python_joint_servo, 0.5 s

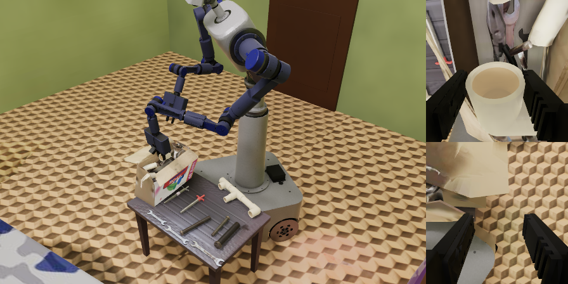R joints -71 75 64 -127 9 80 -4, 407 -167 290, 37 26 -89, 58 -81 0, 33. L joints 27 116 -65 -62 1 103 -62, 505 109 252, -12 -7 -99, 46 -89 0, 37. Base. Head 0 75. Camera 677 1683 1408, -22 -79 -56, -96 27 0
right.servo_j([-1.235, 1.302, 1.110, -2.216, 0.152, 1.389, -0.066])
right.gripper.move(0.033)
left.servo_j([0.463, 2.020, -1.127, -1.083, 0.012, 1.795, -1.089])
left.gripper.move(0.037)
base.move(0.000, 0.000, 0.000)
head.move(0.000, 1.308)

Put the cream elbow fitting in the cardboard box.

right.gripper.move(0.034)
left.servo_j([0.432, 2.001, -1.116, -0.830, -0.032, 1.561, -1.119])
left.gripper.move(0.000)
head.move(0.000, 1.306)
